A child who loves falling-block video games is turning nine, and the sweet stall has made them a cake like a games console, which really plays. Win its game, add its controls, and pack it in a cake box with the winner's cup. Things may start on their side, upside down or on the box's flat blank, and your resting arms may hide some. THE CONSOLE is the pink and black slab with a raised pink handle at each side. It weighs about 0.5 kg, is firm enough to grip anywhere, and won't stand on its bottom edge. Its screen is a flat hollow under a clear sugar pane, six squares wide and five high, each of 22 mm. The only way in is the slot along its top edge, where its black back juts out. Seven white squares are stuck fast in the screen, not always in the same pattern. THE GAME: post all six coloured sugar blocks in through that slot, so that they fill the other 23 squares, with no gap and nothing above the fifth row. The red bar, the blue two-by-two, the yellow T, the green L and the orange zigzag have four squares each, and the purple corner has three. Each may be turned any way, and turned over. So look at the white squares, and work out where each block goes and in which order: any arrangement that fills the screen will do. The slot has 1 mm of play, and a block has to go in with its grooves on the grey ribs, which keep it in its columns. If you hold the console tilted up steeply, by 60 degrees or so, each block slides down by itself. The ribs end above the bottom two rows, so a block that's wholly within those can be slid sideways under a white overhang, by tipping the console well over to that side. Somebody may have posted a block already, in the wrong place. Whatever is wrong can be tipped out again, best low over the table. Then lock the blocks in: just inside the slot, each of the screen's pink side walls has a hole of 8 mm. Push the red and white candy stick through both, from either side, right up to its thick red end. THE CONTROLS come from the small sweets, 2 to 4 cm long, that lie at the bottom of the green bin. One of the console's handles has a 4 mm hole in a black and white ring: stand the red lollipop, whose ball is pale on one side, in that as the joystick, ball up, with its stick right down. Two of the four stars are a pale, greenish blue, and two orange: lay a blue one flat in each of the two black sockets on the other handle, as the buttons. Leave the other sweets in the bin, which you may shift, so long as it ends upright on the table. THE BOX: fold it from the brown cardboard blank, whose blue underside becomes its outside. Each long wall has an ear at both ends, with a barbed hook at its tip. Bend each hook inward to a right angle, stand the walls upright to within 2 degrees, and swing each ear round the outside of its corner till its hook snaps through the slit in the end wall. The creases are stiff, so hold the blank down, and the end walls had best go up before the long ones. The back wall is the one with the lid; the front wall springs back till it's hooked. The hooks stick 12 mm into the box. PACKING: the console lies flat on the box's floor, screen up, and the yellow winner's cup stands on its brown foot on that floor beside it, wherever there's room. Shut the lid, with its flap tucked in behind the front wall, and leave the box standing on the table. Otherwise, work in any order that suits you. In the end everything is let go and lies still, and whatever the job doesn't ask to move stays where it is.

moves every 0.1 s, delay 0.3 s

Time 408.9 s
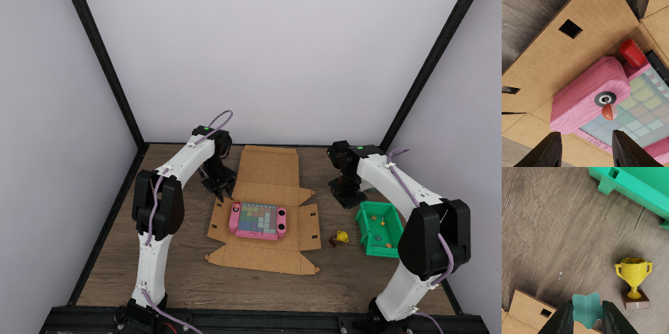C547 R576669363521597511542501409016 L479674372520597484576495565030

R456503502499488499500 L475495498505520504500
R455504502499487499500 L475495499505520504500
R454505502499486498500 L476495500506520503500
R455506502499486498500 L476496500505520503500
R455506502499485498500 L476496500506520503500
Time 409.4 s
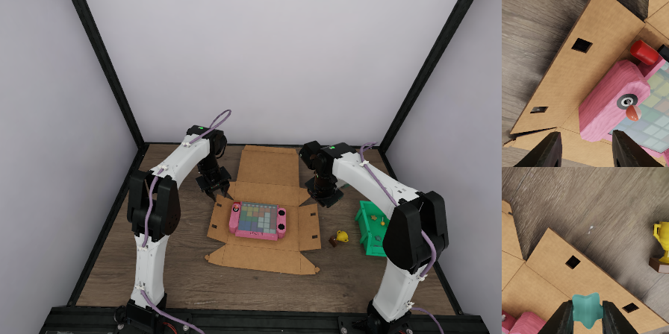C547 R558670365519597514557501418016 L474673372515598486589493545030

R456506502499484498500 L477496503507520503500
R457505502499483498500 L477496502507520503500
R459512502499484498500 L476496504508523503500
R461519501499484498500 L474496505508525503500
R473518500499488498500 L478496506507520503500
